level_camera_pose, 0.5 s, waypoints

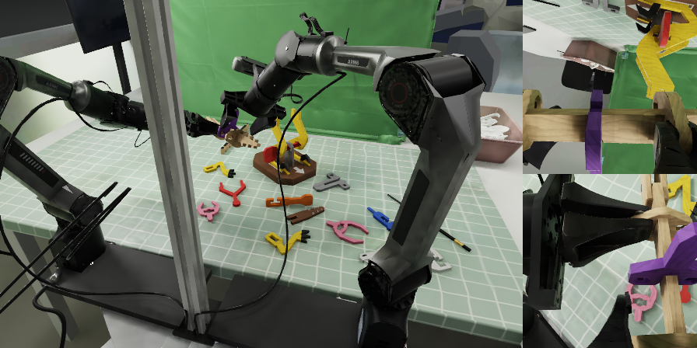R -49 302 679, -51 78 38, 85 38 36, 68. L -113 340 734, 86 37 35, -46 23 86, 8. Camera 531, 0 54 84, 100 0 0
R488576420449578538585538536068 L472585433586537535454523586008

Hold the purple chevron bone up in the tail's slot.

R488575420449577538585538535068 L472591435584544531455527585000
